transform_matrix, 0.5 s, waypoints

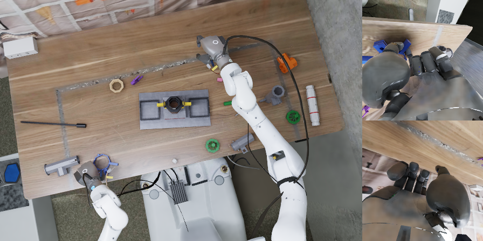R 758 -154 179, 25 23 -94, -94 30 -18, 25, tips -47 -141 238, -46 -176 237, -11 -127 172, 11 -127 167, 23 -134 139. L 366 388 9, -18 17 -97, 67 74 0, 8, tips -65 155 216, -66 172 218, -32 148 127, -13 151 125, 2 166 111. Camera 290 20 1384, 16 -3 -99, -21 -98 0
right matrix: -0.237 -0.937 0.255 0.758 -0.928 0.296 0.226 -0.154 -0.288 -0.183 -0.940 0.179; gripper: 0.025; thumb: -0.047 -0.141 0.238; index: -0.046 -0.176 0.237; middle: -0.011 -0.127 0.172; ring: 0.011 -0.127 0.167; little: 0.023 -0.134 0.139
left matrix: -0.715 0.675 -0.185 0.366 0.652 0.738 0.174 0.388 0.253 0.004 -0.967 0.009; gripper: 0.008; thumb: -0.065 0.155 0.216; index: -0.066 0.172 0.218; middle: -0.032 0.148 0.127; ring: -0.013 0.151 0.125; little: 0.002 0.166 0.111

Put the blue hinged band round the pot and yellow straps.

right gripper: 0.027; thumb: -0.047 -0.142 0.238
left matrix: -0.365 0.927 -0.088 0.382 0.897 0.375 0.235 0.416 0.251 0.007 -0.968 0.012; gripper: 0.000
